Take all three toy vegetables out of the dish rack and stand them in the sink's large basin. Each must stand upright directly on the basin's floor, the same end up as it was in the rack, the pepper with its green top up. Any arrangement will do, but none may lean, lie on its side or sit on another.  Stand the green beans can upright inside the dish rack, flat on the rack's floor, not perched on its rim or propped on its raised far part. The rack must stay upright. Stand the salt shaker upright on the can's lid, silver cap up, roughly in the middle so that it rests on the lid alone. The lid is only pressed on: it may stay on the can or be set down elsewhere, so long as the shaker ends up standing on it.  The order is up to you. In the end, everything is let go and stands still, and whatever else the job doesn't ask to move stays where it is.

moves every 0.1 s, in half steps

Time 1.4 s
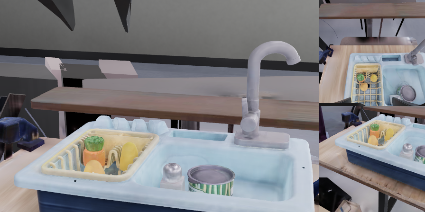C515 R481515414518568571597500475074

R497502474498498501462
R496504446495494503462
R489520426491488503476
R487544412482484505500
R483580440475480507510
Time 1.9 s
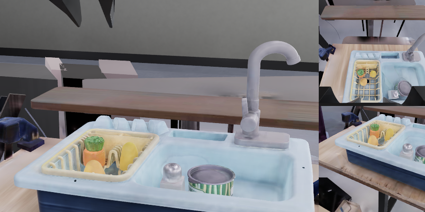C515 R480514405516566573598500478037

R481604473470476508500
R482616505470476508500
R488608526474476504500
R491596543480476502500
R493592550483476501500
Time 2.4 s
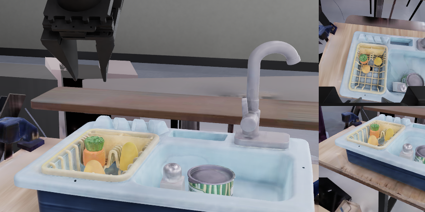C515 R479530405506577564599501488035

R489592551483476501500
R489594551483476501500
R489594549483476501500
R488592545485478502500
R490570532487482500500
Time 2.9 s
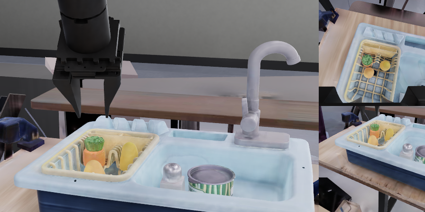C515 R477546415498583555600501502035

R490562526490484499500
R491556522490486499500
R492558520489486501500
R491560516487486502500
R491552510489488503500
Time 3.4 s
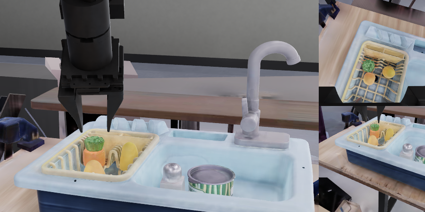C515 R477552419496585553600501507035

R490546505489490501500
R490540505491492501500
R489544503489492501500
R491546503489492501500
R491546503489492501500
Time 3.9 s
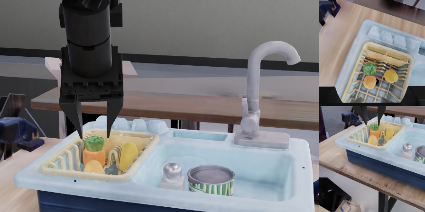C515 R476556422494586551599500511035

R491544501489492501500
R492538498489494501500
R494534494489494501500
R494530492491496501500
R494530492491496501500
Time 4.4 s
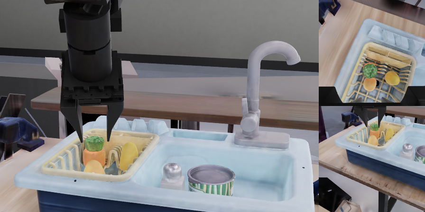C515 R476557422494586550599500512035

R492530491491496501500
R492528491491496501500
R494520494493496502500
R497508497
hold
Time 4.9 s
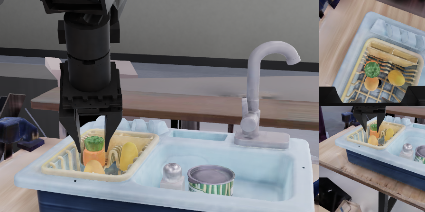C515 R475561422492588547599501514035

hold
hold
R499514510500506500500
R497526522500510500500
R498534529500512500500
R499534531500514500500
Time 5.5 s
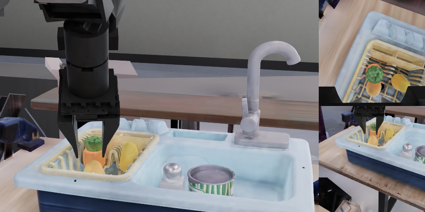C515 R474564423491588546599503514035

R504524526502514499500
R506518521504512499500
R507516512503510497500
R506518506502508499500
R505520504501508498500
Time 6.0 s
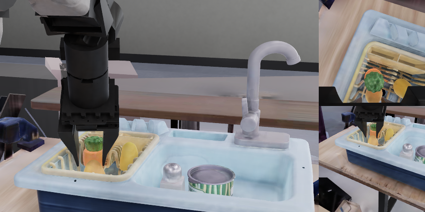C515 R474569426492588547599503511035

R505520504501508498500
R505516504501508498500
R506510506503506497500
R505506506503506497500
R505502506503506497500
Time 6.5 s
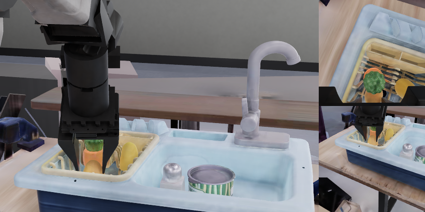C515 R474572425493588546599503510035

R505500506502506499500
R505498506501506498500
R505498506501506498500
R505498506
R505498506
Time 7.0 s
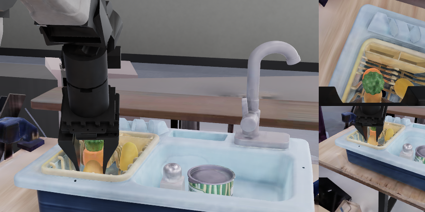C515 R474572425494588547600502508035

R503498505
R503498505
R501496504
R501496504
R501494504
R501494504
R501496504502500501465
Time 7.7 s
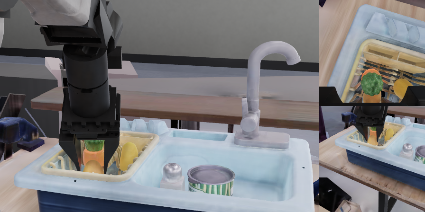C515 R474572426495588547600502507035

R499498502502500501465
R500500500500500500476
R500500500500500500478
R501500498500500500478
R501500498500500500478
R500470500
R500438500
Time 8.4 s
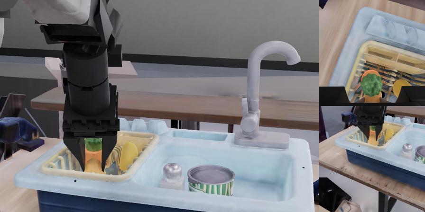C515 R474570427495588547600502507023

R500404500
R499388491
R496408478
R494434467489500501490
R493472462487500502490
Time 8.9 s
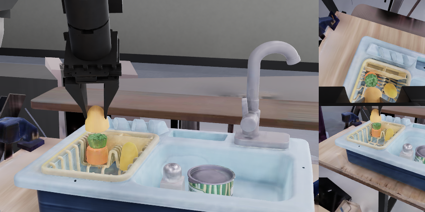C515 R475551431496585552600500507023

R493492462487500502490
R493500469489500503490
R495498475493500502490
R495496482
R496496484
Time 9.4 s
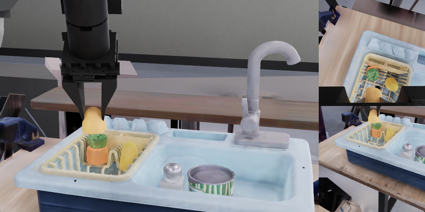C515 R475551428495588548600502507023

R498496487
R499494491
R500494494
R499494496
hold
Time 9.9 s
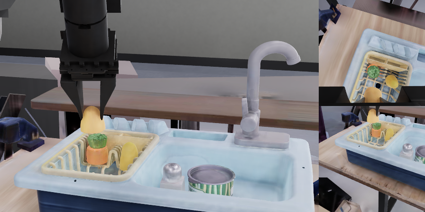C515 R474550427495588548600502507023

hold
R500504500
R500504500
R500504500
R500504500
R500504500
R500504500
R500504500
R500504500
R517506480498510499490
R533506460498520499490
R549502444500528500490
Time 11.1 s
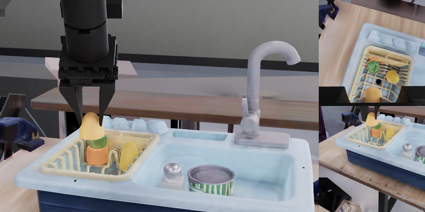C515 R475552422496589545600503503023

R564492442505536497490
R573486447505538497490
R573488453505536497490
R575492460505536497490
R575496460503536497490
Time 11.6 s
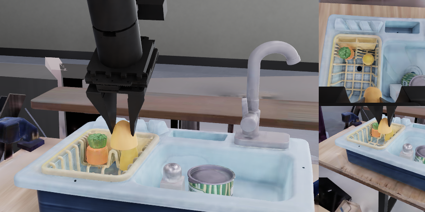C515 R489551411507589545598503479023

R579496468503536497490
R585494476503536497490
R589494483505536497490
R590494492505536497490
R594494506503536497490
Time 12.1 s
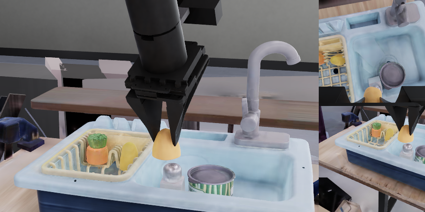C515 R503551404517589542591502458023

R599492520504534495490
R598492528504536495490
R597492530504536495490
R596496536504538495490
R595502538503538497490
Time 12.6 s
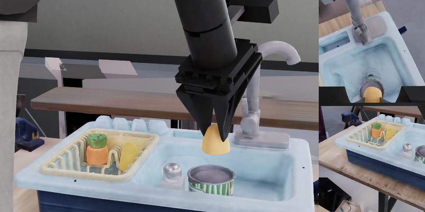C515 R520551408527589537580501439023

R586524535502538499490
R577540530502540499490
R559562520501540498490
R549566519503538497490
R539550516504530495490
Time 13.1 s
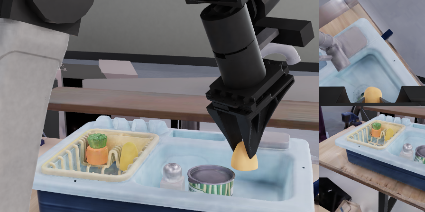C515 R531560412535589529563501422023

R530552511504524495490
R524550510504520495490
R520552508503518497490
R518546510501516496490
R519534512501512496490
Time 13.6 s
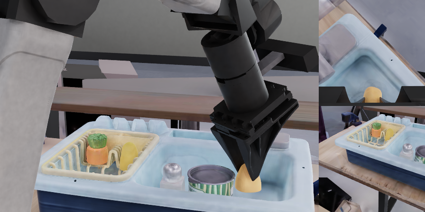C515 R533567411539589525554501416023

R517532512501508496490
R516532509
R512534508
R511536505
R511536505
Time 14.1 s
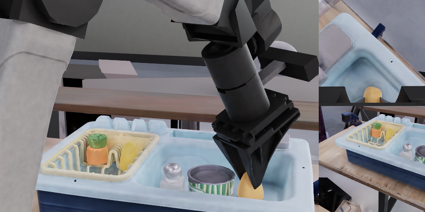C515 R533570412540588525552501414023

R511530505
R512524508
R512518508
R510518507
R509518505
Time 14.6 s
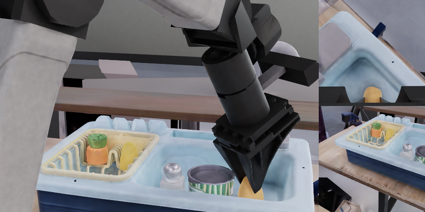C515 R534572412540588525552501414023

R509518505
R508516502
R504510501
hold
hold
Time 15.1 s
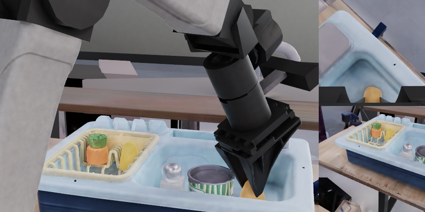C515 R534574413541588525551500414023

hold
hold
R500502500499500502523
R500502500499500502523
R500502500499500502522
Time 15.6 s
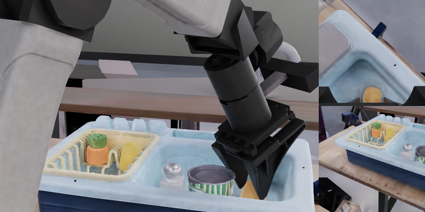C515 R535575413541588524551500414045

hold
R499492502
R499490502
R499490502
R499490502
R499460502
R498430501502502499500
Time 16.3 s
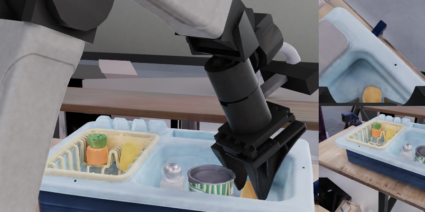C515 R535574413540589523551500414044

R490406505505512497500
R481398507507524498500
R454418507504532499500
R430440510502536499500
R412464513502538501500
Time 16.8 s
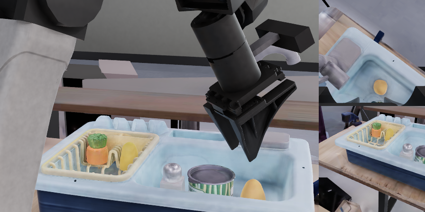C515 R529561417544587521539503408044

R412476513502540501500
R421480513502542499500
R427478513505544497500
R430476516506544495500
R430478518507544496500
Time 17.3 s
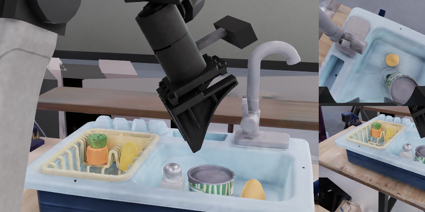C515 R513560422546588513521503402044

R430484518506544495500
R428494518503544497500
R428502518501544498500
R433508515500542500500
R455508505498534499500
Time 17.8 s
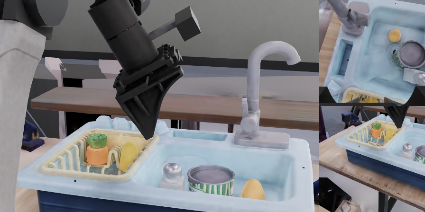C515 R496557429549587506498508400044

R464504501499530498500
R470502501499528498500
R470500503499524498500
R469502505499520498500
R477504499497514497500
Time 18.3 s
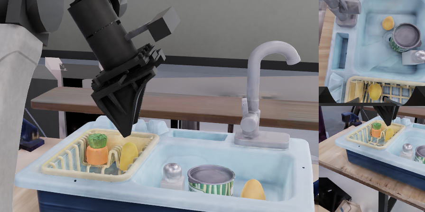C515 R489557431549587500484510402044

R484504497497512497500
R488504498497510497500
R487502502497510497500
R484502505499510498500
R484504505499508498500
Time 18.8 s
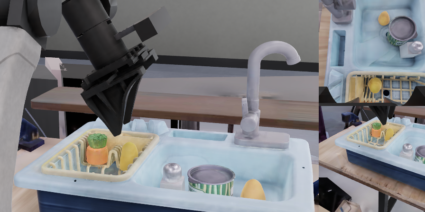C515 R487557431549587498478510403044

R487504500497506497500
R494504498497504497500
R498504499
hold
hold
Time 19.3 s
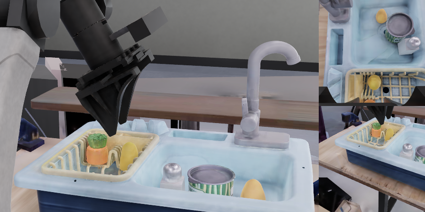C515 R485557431549587496475510404044

hold
hold
hold
hold
hold
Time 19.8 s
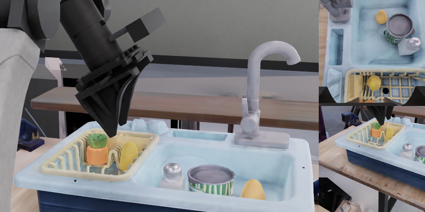C515 R485557432550586495475509404044

hold
hold
R513514498493500502500
R525526495489500503500
R533534494486500504500
R535534490484500505500
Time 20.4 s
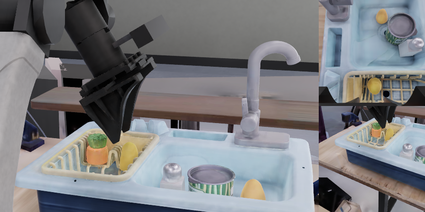C515 R486560432550586492475506403044

R533526489486500504500
R519520491492498506500
R507518492494496505500
R500520492496496505500
R500524492
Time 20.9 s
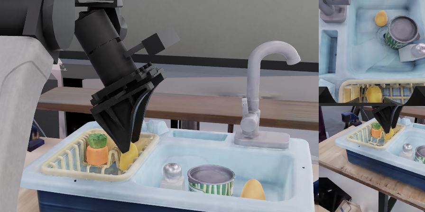C515 R490564431549586487475500403044

R500526494
R499520498
R500512500
R500504500
hold
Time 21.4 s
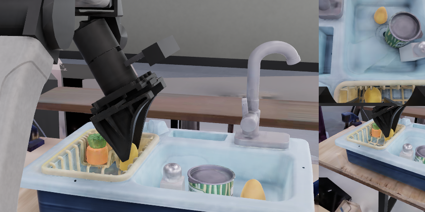C515 R490568430549586486475499403044

hold
hold
hold
R501496498
R502492501
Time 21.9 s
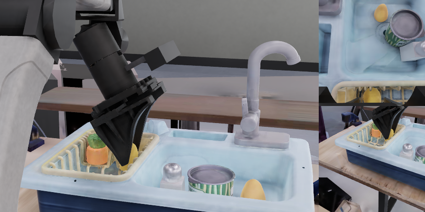C515 R489569430548587486476497403044

R502490501
R500488500
R500490500
R500494500
hold
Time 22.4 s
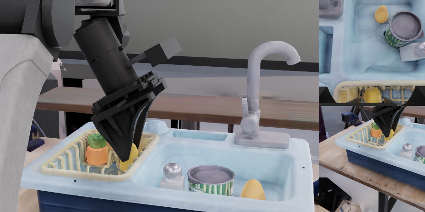C515 R490567430547587488476499403044

hold
hold
R500504500496500499460
R501504498496500499460
R500504500498500499469
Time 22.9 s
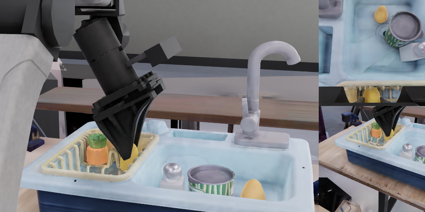C515 R490567430547587488476499403025

R500502500498500499477
R500502500498502499477
R500502500498502499477
R499478502505500497490
R499454502512500495490
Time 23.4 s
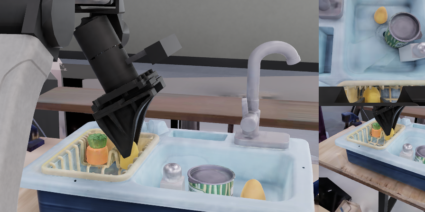C515 R490567430547587488476499403025

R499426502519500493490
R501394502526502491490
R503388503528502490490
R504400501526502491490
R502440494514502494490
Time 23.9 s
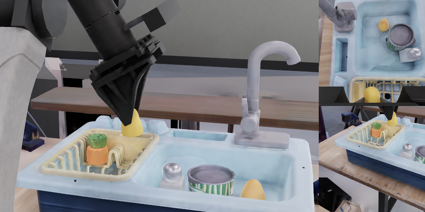C515 R490552431550587498476512404023

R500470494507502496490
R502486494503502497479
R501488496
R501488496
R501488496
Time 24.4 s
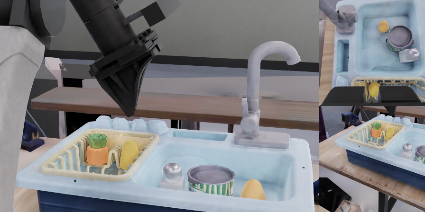C515 R490551431550586499475513404000

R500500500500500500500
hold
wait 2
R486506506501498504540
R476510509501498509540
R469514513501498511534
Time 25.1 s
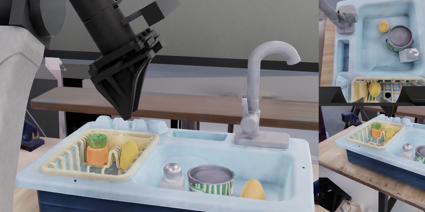C515 R490551431550587499475513404036

R464518514500498513513
R471516514501498511500
R479522513498498514500
R488526511497500516500
R491532510495498517500
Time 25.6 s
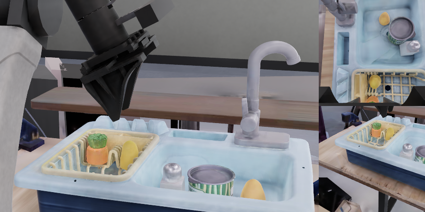C515 R486551432546589501476514404041

R493540508492498519500
R496542507492498519500
R500536508493498515500
R498528508495498511500
R497524510495496509500
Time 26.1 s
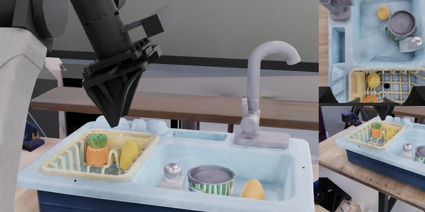C515 R485554432540591499475511404041

R497524510496496507500
R498522508496498507500
R500522506496498505500
R500520506496498505500
R501512504
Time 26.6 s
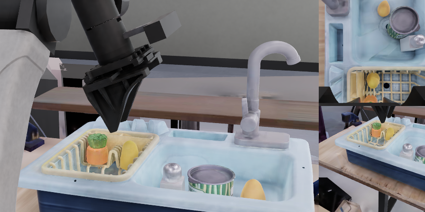C515 R485557433538593497475507403041

R501504504
R501498504
R501496504
R501498504
hold
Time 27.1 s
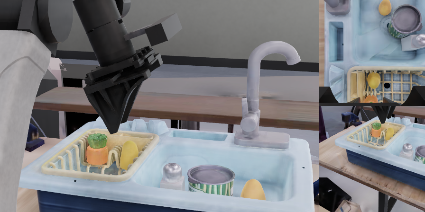C515 R485557433537593498476508403041

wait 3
R511516497494500500500
R521530494489502501500
R528540492485500502500
R526540489484500504500
R517528491489498503500
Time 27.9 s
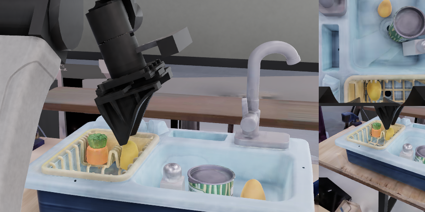C515 R489563433536593492475502403041

R508518494493498502500
R500514494
R497520495
R496524493
R495528490
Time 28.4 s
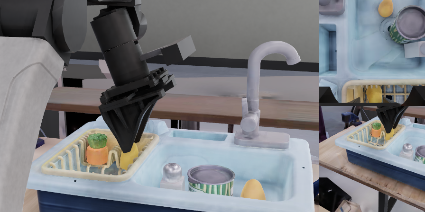C515 R490565433536593491475500403041

R497522491496500501500
R496512493
R497506495
R496506493
R496506493
R496506493
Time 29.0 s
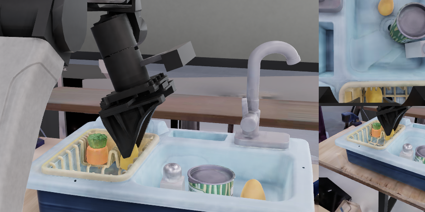C515 R490567433535593490475500403041

R497506491
R496504493
R497500495
R498494499
R500494500
R500494500
R500494500
R500494500
R500494500
R501494498
R500494500
R500494500
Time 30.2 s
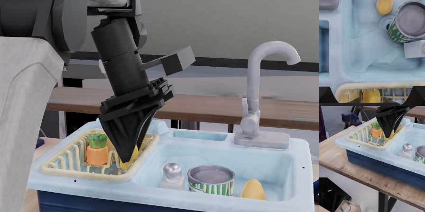C515 R490569432535593489475498403041

R500494500500500500460
R501494498500500500460
R501494498500500500473
R500494500502500501474
R499494502502500501474
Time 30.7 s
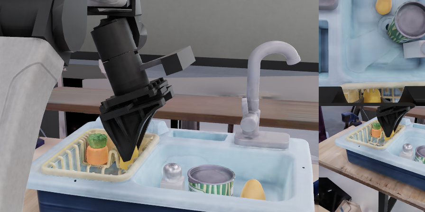C515 R490569431535593489475498403027

R499496502502500501474
R499470502507500498490
R499444502514500496490
R501416502518500495490
R501400502523500494490
